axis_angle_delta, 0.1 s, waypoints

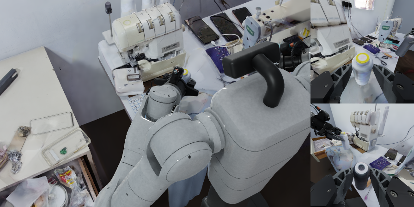R 289 -278 152, 60 62 -50, 72 -69 0, 37. L 364 -25 141, 59 -64 -49, -74 -68 1, 46. Camera -357 428 1178, 52 -25 -81, -43 -90 0

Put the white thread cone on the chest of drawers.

right position: 0.0 -0.1 0.0; rotation: -0.44 0.43 -0.79 0.1; gripper: 0.0
left position: -0.8 9.5 -0.2; rotation: 0.15 0.04 0.99 4.0; gripper: 0.0
